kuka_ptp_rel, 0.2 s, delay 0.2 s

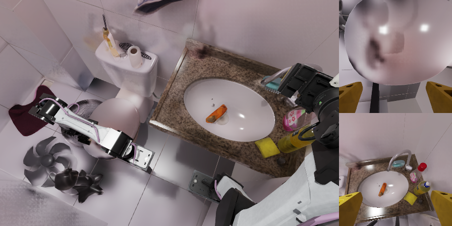R joints -12 74 127 -92 -3 -3, 229 -229 463, 77 -11 -63, -14 -99 0, 94. L joints 88 175 83 4 11 -8, 43 527 -334, 19 2 -98, 98 9 19, 87. Camera -68 -25 814, 33 15 -93, 40 -92 0

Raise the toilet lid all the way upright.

L: PTP_REL {A1 3.71, A2 4.05, A3 0.87, A4 3.51, A5 0.66, A6 0.05}
L: GRIP(90.2)
